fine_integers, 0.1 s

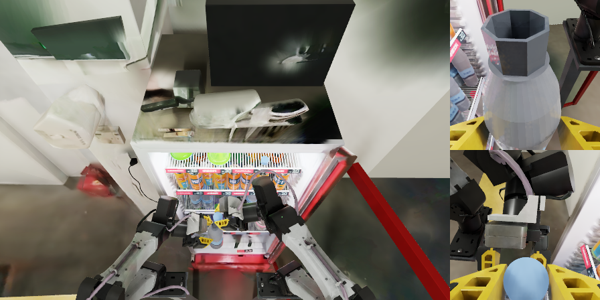R 166 9 694, -1 93 -38, 100 4 9, 29. L 153 43 577, 3 -91 -41, -100 -3 0, 51. Camera -99 -22 1448, 57 1 -82, 1 -100 -1
16603,922,69388,-14212,-15763,-10552,2856,15329,4348,57705,15401,-14878,9947,5056

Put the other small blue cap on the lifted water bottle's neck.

15622,1423,67319,-14564,-15339,-9755,0,15323,4347,57704,15377,-14870,9946,1142
